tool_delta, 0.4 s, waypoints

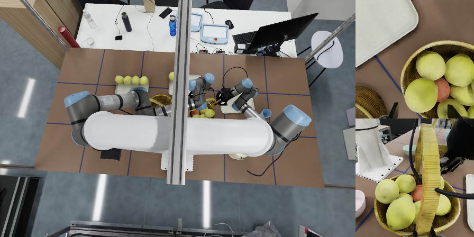R 307 1435 567, -66 71 -24, -35 -1 94, 22. L 137 1446 573, -26 93 -25, 82 7 -57, 87. Camera 1587, 0 96 29, 100 0 0

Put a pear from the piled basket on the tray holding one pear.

R500500500500500500478 L500501540500500500501
